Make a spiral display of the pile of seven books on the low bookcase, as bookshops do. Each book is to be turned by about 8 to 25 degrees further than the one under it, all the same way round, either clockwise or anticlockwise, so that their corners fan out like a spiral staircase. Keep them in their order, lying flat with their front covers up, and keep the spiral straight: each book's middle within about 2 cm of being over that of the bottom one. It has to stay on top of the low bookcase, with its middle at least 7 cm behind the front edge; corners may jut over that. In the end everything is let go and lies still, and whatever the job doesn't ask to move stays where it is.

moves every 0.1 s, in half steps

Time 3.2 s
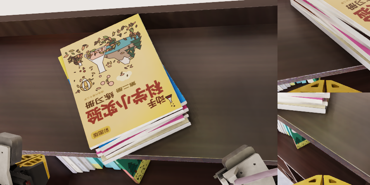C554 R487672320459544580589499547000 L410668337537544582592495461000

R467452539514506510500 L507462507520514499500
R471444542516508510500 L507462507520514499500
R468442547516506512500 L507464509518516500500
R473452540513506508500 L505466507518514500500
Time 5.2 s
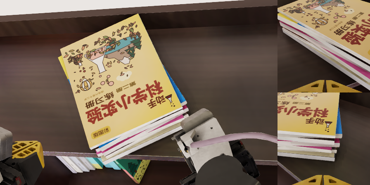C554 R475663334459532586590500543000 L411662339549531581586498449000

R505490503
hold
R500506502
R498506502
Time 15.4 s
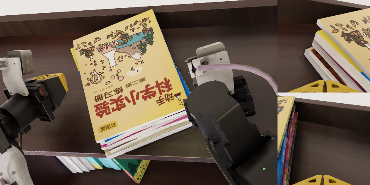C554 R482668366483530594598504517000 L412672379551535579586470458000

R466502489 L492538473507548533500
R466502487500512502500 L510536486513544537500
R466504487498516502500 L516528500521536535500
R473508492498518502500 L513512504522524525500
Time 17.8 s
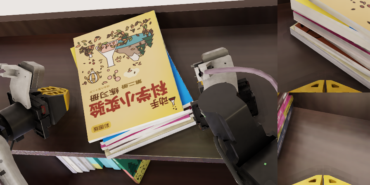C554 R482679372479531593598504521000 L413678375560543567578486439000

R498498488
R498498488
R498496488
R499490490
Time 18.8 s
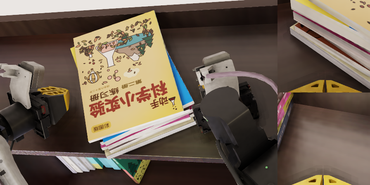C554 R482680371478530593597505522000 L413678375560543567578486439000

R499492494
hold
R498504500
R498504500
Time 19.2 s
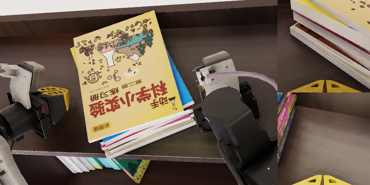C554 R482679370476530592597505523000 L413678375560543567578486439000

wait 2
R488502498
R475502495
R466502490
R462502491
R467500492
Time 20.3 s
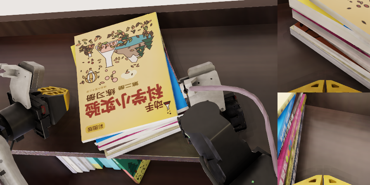C554 R477678366482529594598502519000 L413678375560543567578486439000

R444510475499514504500
R444514475497516506500
R447518479497518506500
R447520481497518506500
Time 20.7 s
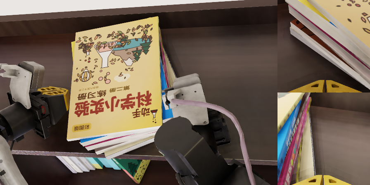C554 R471677361489529595599502511000 L413678375560543567578486439000

R451522482499520504500
R462522489499520504500
R469522494499518504500
R476522499499512504500
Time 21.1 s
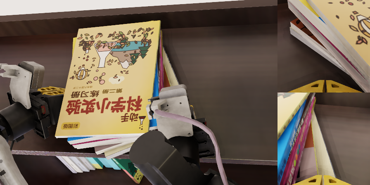C554 R467677358496529596600503503000 L413678375560543567578486439000

R478524503498508502500
R478524505
R479524507
R490522514
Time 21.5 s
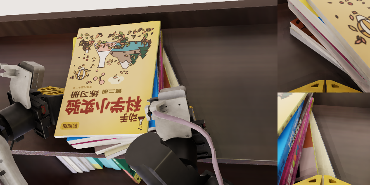C554 R467677358498528596600503501000 L413678375560543567578486439000

R497522519
R503520520
R509520521
R504520518
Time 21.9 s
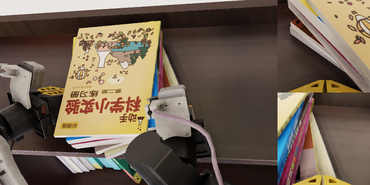C554 R467677358498528596600504501000 L413678375560543567578486439000

R510520517
R516522514
R522520513
R528516512
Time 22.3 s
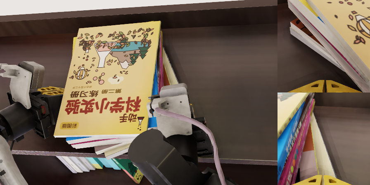C554 R467677359497528596600505502000 L413678375560543567578486439000

R528516510
R526516511495502497500
R523516509495504497500
R523516509495504497500
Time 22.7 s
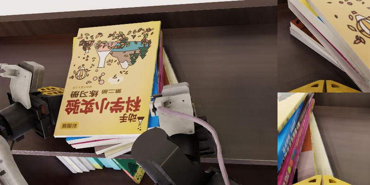C554 R468677359496528596600506503000 L413678375560543567578486439000

R521516509497504496500
R521516509497504496500
R519516507497504494500
R513516506495504495500
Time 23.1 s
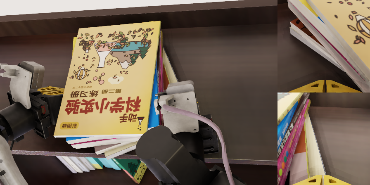C554 R470677360496528596600506502000 L413678375560543567578486439000

R509514505497502496500
R505512503
R504514501
R500512502
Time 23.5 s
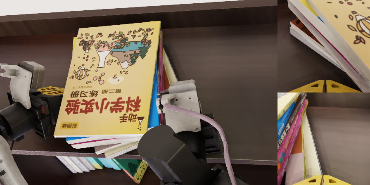C554 R470677360497528596600506502000 L413678375560543567578486439000

R500512502
R500512502
R500512502
R500512502
R500512502
R500512502
R498512502
R500512502
R500512502
R505504507 L485500508508494497514
R510496513 L470500516514488496507
R517494520497492496500 L468502515513482490526
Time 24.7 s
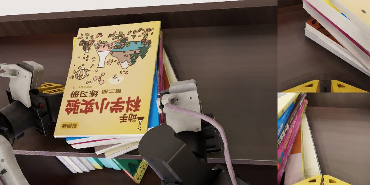C554 R471677360497528596600506502000 L410682380558539572580492440013

R520494526498484498500 L473486508512478486522
R520494528500476498500 L482476498506480487512
R515496522500470498500 L489482495500484484500
R504502512500474498500 L495484491498488488500
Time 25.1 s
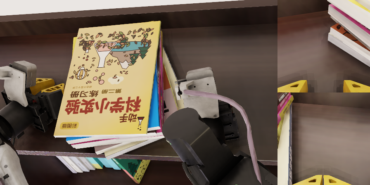C554 R477680365494531595600503505000 L406682384553533578584493446030

R500500500500500500500 L500500500500500500500
R500500500500500500500 L500500500500500500500
R498496500
R496496499 L492500501
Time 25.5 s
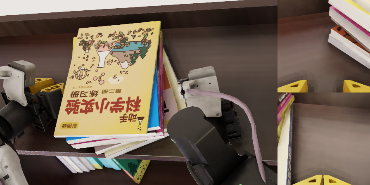C554 R478680365492531595600504507000 L406681384553532578584491447030

R496498499 L494502501
R496498499 L494502501
R485498496502502502500 L494494499
R475496493504500501500 L494486499
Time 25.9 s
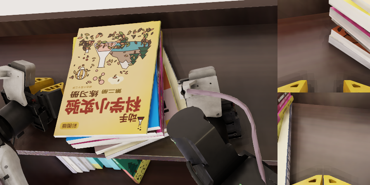C554 R478680365493531595600504506000 L406681384553532578584492446030

R466500489 L491484495
R458502488 L491486491502496502500
R451508484 L490492487
R441510480 L488494484502494502500
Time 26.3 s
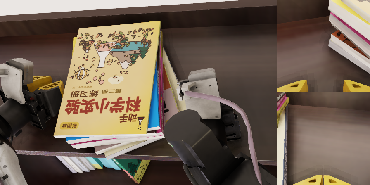C554 R479680365497529596600502502000 L406679384553532579584493447030

R432512475501492504500 L490496483
R423512472501490504500 L496492482
R420512473499488504500 L500480484
R420512473499488504500 L502478484
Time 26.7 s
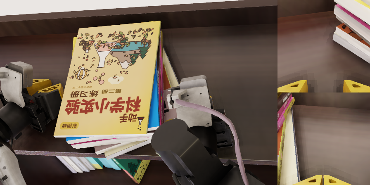C554 R475679363500528596600502499000 L405681384552532579585492447030

R424512476497486505500 L502478484
R422512476497484506500 L502478484
R422510476497482506500 L500480488
R420510477497480508500 L499486492
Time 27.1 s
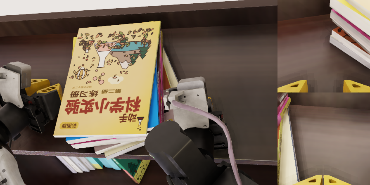C554 R476679362504528596600500496000 L405679382551531580585493448030

R420508479497478508500 L499496496
R420508479497476508500
R429498484497476510500 L498504500
R438490490497476510500
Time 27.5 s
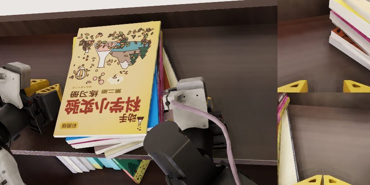C554 R476679362505528596600499495000 L405679382551532580585493449030

R450472491497476510500
R462454491499476510500
R461440479501480510500
R459428467505484509500
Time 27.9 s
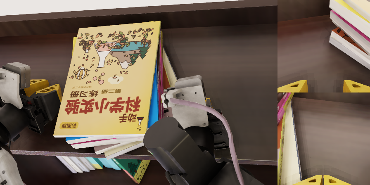C554 R475680361501534594600496500000 L405679382551532580586493449030

R462428471510488511500
R461418469512490513500
R461412463514492512500
R461406463514494512500
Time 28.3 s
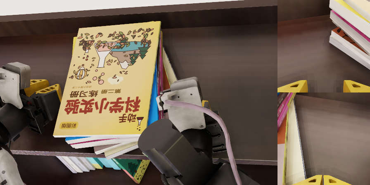C554 R474677359502536593600493500000 L405679382551532580586493449030

R463416469514492514500
R464420473514492516500
R476426475514496514500
R481422476514498514500
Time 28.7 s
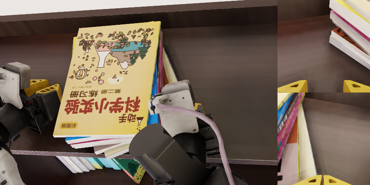C554 R472675356501535594600492502000 L405679382551532580586493449030

R480420474514498514500
R480420474514498514500
R481426476514498514500
R479434481514498514500
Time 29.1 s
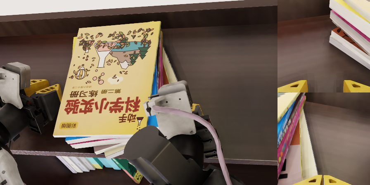C554 R472672354502534594600491501000 L405679382551532580586493449030

R482438484512498514500
R482440486512498514500
R482440486512496514500
R482440486512496516500
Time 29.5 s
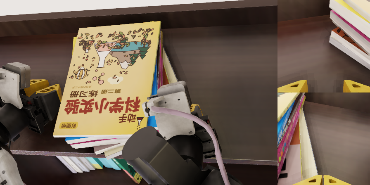C554 R472671354502534594600491501000 L405679382551532580586493449030

R482440486512496516500
R484446488512496514500
R491462491508498511500
R499478494505500505500
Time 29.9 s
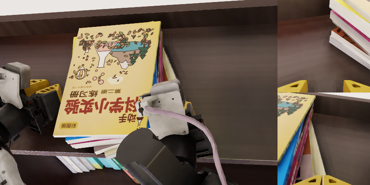C554 R469666353499530595600496503000 L405679382551532580586493449030

R502486498
R502494498
R502494498
R502496498
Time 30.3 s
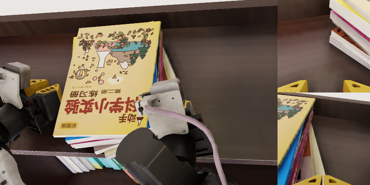C554 R469665353499529596600496502000 L405679382551532580586493449030

R502496498
R502498498
R502498498
R504498497
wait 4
R502498498
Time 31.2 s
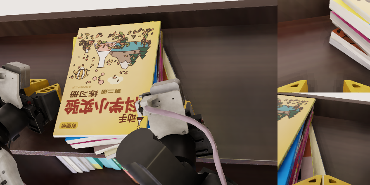C554 R469665352499529596600497502000 L405678382551531580586493449030

R502496500
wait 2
R492502497 L496492517500498500505
R479508497498498502500 L492480531502494500505
R471514498 L490480546502492498507
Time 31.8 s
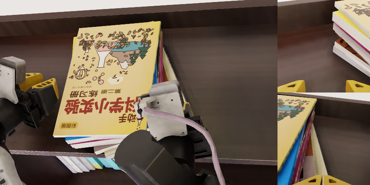C554 R468665352498529596600497503000 L403673383549529582586497450035

R468518504 L489492552497488496505
R467522511 L500500559495488495506
R466530515 L508500559495486495500
R468540517495500495500 L508504545495490495500
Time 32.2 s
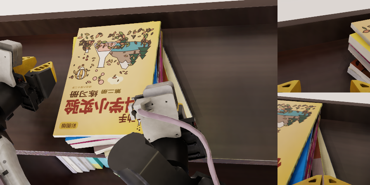C554 R465663351497528596600500503000 L403669390545528585589498454041

R470540514495500493500 L505506540494488497505
R473534512497500494500 L501508538495488497505
R473528512 L503512540496490499500
R473528512 L505514538495492497500
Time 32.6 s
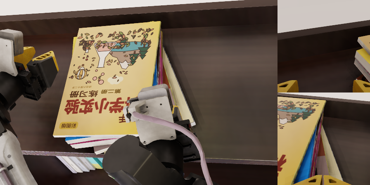C554 R464664351497528596600499503000 L404667394541527587591499458046

R476530513 L504518530494494497500
R475532511495500495500 L504518526495494497500
R473532508495500495500 L504518528496494499500
R469532506 L506516529496494499500
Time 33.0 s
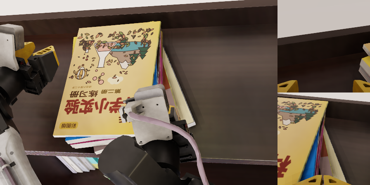C554 R462663350497528596600499504000 L404666397539527588592500460046

R469534506 L506518525496494499500
R471536508497500494500 L505522520494496497500
R475536511497502494500 L502524516494496497500
R480534513497502494500 L502522514495498497500
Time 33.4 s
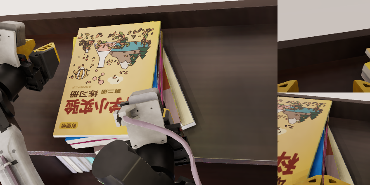C554 R460664350497528596600500504000 L404666398537527589592500461046

R482534513495502495500 L504524514495498497500
R484534512495500495500 L504524514495498497500
R484532512 L504526512494500497500
R482532513 L501524508494500497500
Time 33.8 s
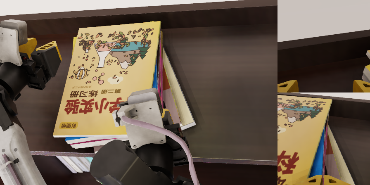C554 R460665350497529596600499503000 L404667399537528589592500461046

R484528512 L499518506
R489520508 L498508502
R494512503
R496512503
R496512503
R496512503
R496512503
R496512503
R496512503
R496510503
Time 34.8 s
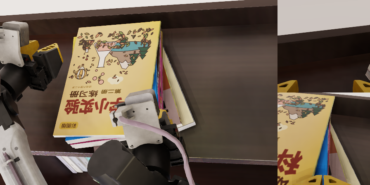C554 R459666351498529596600498503000 L404669400537529588592498462046

R496510503
R496510503
R496510503
R496510503
R496510503
R498510500
R498510500
R498510500
R498508500
R498508500
R500508500
R500508500
R500508502
R500508500
R498508500
R500508500
R500506500
R500508500
R500506500
R500506500
R500492500 L504496501
R500478500 L507494505
R521474505 L509492507500498500500
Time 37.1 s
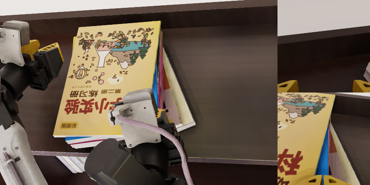C554 R458666351498530595600496503000 L405668400538529588592498461046

R542472508503502504500 L509492509
R558480512 L505498509
R573484518500504500500 L501498510500494500500
R578484522500508498500 L497502508498492498500
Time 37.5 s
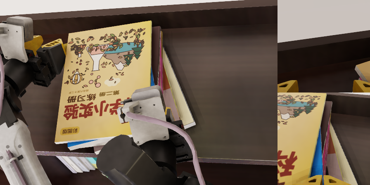C554 R461667352494530595600501506000 L407667400538528588592499461046

R572490524499510496500 L495504507498492498500
R564494526501512494500 L497502506
R562496528501514494500 L499504504
R563500530501516492500 L499504504
